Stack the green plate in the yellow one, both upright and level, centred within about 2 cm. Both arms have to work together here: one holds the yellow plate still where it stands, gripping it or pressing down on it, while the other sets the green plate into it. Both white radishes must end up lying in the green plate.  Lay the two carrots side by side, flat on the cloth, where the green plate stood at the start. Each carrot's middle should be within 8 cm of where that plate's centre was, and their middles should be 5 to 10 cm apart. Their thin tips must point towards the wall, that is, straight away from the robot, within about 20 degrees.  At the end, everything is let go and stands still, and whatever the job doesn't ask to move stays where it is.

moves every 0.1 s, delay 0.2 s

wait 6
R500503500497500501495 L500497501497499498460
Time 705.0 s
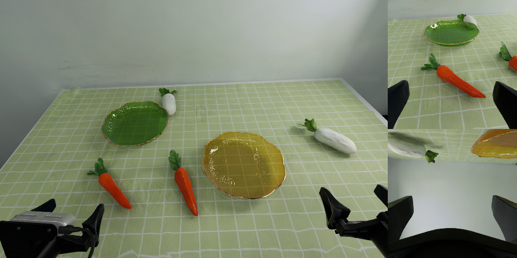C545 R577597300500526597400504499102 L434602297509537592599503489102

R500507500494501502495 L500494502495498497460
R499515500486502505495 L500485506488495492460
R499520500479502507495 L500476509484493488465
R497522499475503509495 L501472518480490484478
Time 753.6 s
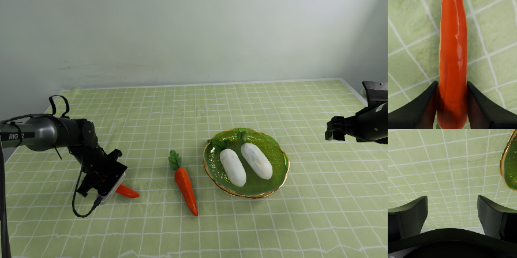C545 R590595333508588547401501514063 L436632324500600500458500409030

L500489499
L500478500500499500490
L500466501500498500490
L500464510500489500490
L499467517501481500490
L499478528501469499490
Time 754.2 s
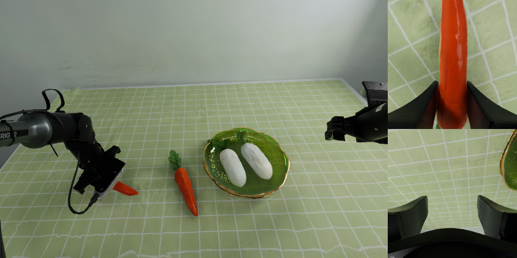C545 R590595333508588547401501514063 L436626325500600500459500409029

L499486535501461499490
L499493539500456498490
L498496541501453498490
L498496541501452497490
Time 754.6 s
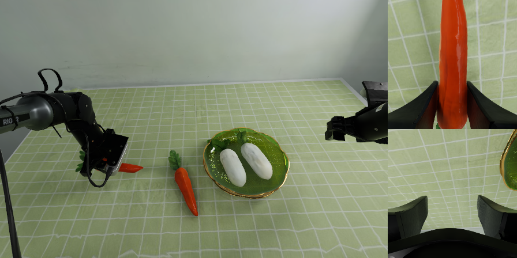C545 R590595333508588547401501514063 L436620335500600502491501400029

L497496542502452497490
L496495542503452497490
L496495542503452496490
L496494542504452495490
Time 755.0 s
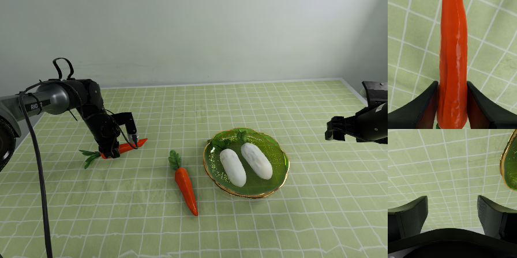C545 R590595333508588547401501514063 L436620349501600504542503409029

L496494543504453495490
L496494543505453494490
L496494543505453493490
L495495542505454493490
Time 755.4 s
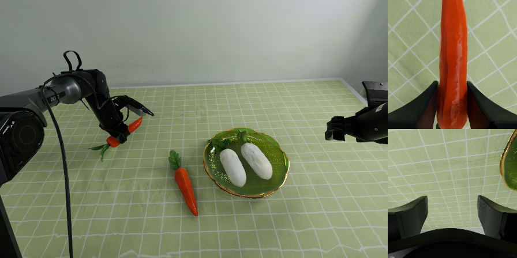C545 R590595333508588547401501514063 L435621364501600508582504442029

L495496541505456493490
L495504532504464495490
L495512524502472496490
L496518514500484499490
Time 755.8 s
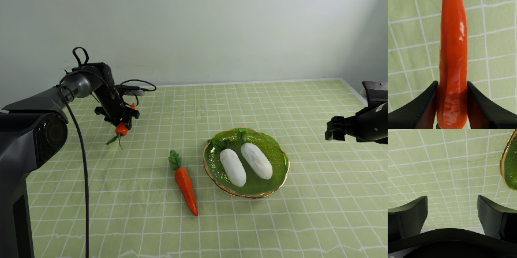C545 R590595333508588547401501514063 L435622377502599515599500488029

L497521507498492500490
L497514504498496501490
L497507504
L498498504
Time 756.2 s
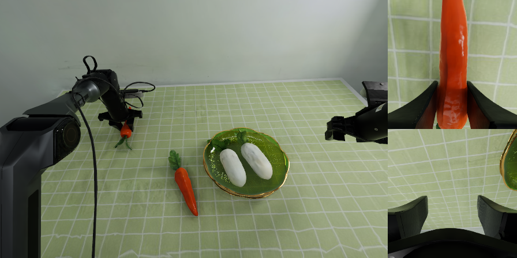C545 R590595333508588547401501514063 L434630380501599512600499506029

L499495504
L499495504
L499495504
L499494504
L499494504
L499495503
L499496503
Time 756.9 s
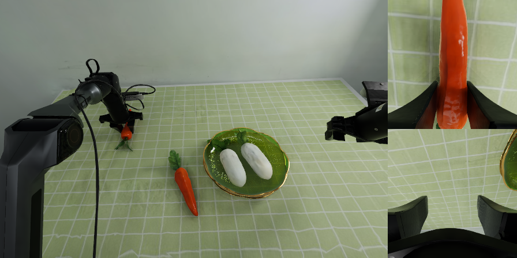C545 R590595333508588547401501514063 L434632381500599511600499508029

L499496503
L499495503
L499495502
L499495502
L499496502
L499496502
L499496502
L499495502
L499495502
L499496502
L499496502
L499496502
L499496502
L499496502
L499496502
L499496502
L499496502
L500496502501500500537
L500496502501500500537
L500497501501500500529
L500498500500500500509
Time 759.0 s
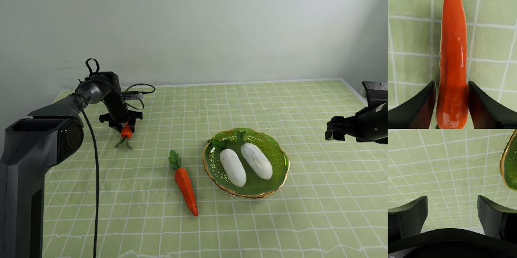C545 R590595333508588547401501514063 L433631381500599512600499508046

hold
hold
hold
L500495499
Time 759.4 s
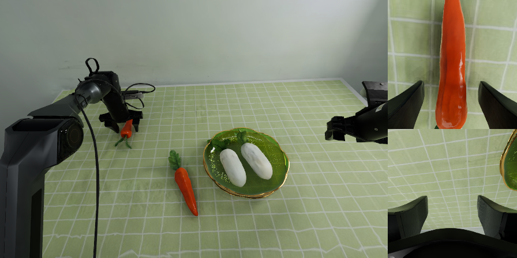C545 R590595333508588547401501514063 L433631382500599513600499508065

L500492498501500500500
L501481497502501499500
L501472495503502498500
L508470487501510499500
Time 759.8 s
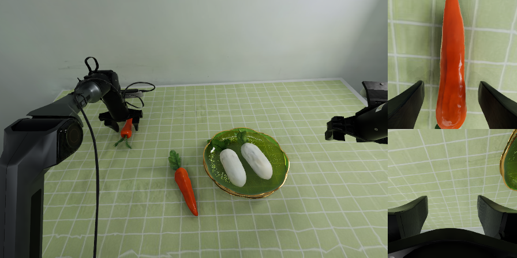C545 R590595333508588547401501514063 L433629382500599514600499508065

L515472480499517500500
L525482470496529501500
L533490463494538502500
L539495459494545503500
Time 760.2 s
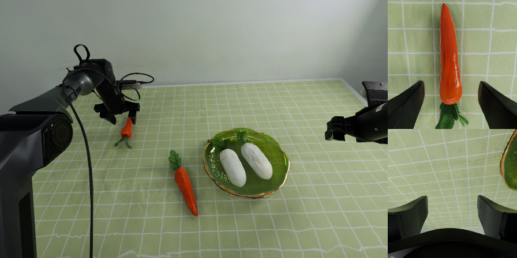C545 R590595333508588547401501514063 L435619380501598518600500496065

L541497459494547503500
L540496459496548503500
L539496460496548502500
L538497460497548502500
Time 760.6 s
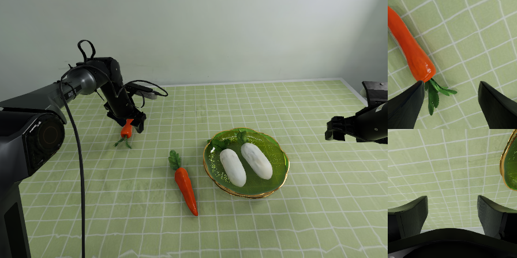C545 R590595333508588547401501514063 L447615368504599511587502450065

L537498460497548502500
L537500460497548502500
L537502461497547501500
L536504461497547501500
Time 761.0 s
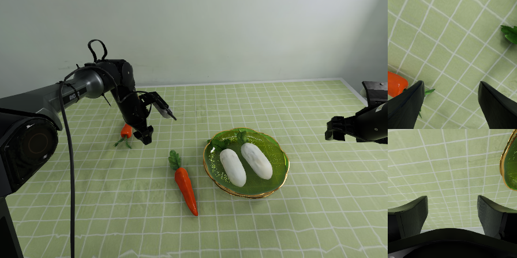C545 R590595333508588548401501514063 L459613357506600506548502412065

L535506461497547501500
L535507462498548501500
L534507462498548501500
L534507463498548500500
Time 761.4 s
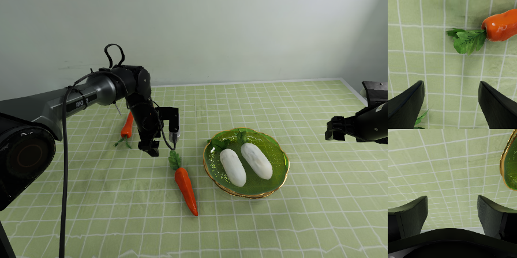C545 R590595333508588548401501514063 L471614345505600501496501400065

L533506463498547500500
L531506465499545499500
L529506466499542499500
L522506474499532499500
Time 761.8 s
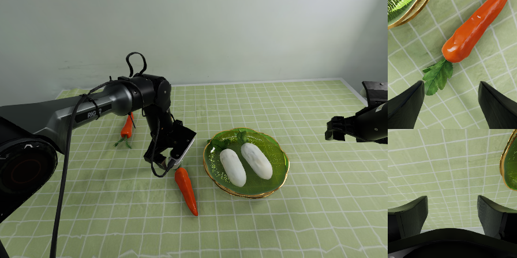C545 R590595333508588548401501514063 L482615334503600497445499416065

L516505480499523499500
L509504488499513499500
L504503492499506499500
L502503494498502499500
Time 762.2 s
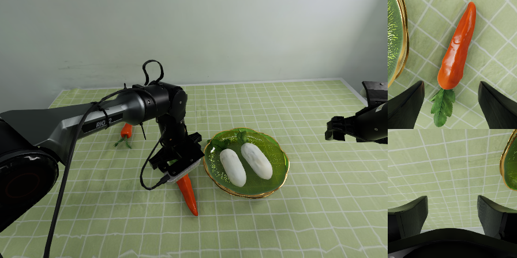C545 R590595333508588548401501514063 L489616327502600496420499440065

L501503494
L501503494
L501503494
L501503495
L500503495
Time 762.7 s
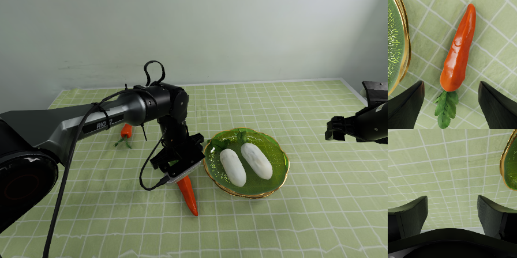C545 R590595333508588548401501514063 L490616326503600496418500442065

L500502497
L500502497
L500502498
L500501498
